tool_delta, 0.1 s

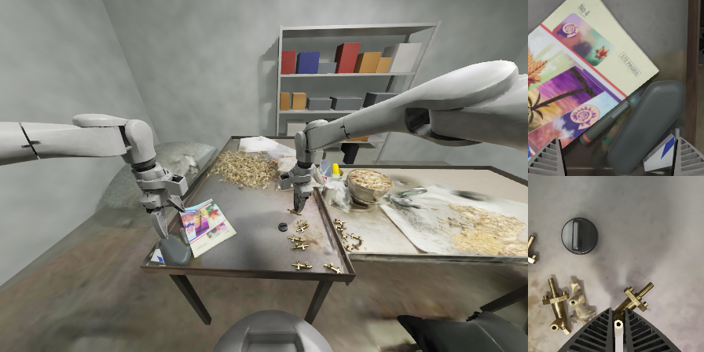R 150 524 512, 0 100 -1, -23 1 97, 9. L -342 451 384, 0 100 0, -5 0 -100, 110. Base. Camera 573, -1 54 84, 100 1 0

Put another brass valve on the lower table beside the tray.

R497501476500500500491 L500500500500500500499 B500500500
